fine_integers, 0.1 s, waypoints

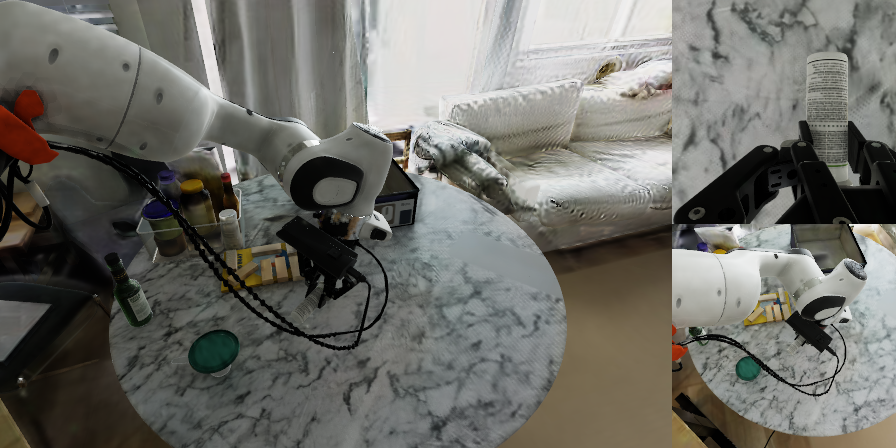R 608 -222 70, -27 19 -94, 1 98 19, 29. Camera 230 -571 602, 65 51 -57, 60 -80 -2
60807,-22190,7024,231,-28579,-2823,2852

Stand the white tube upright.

60270,-21858,8365,1899,-28938,-4505,8
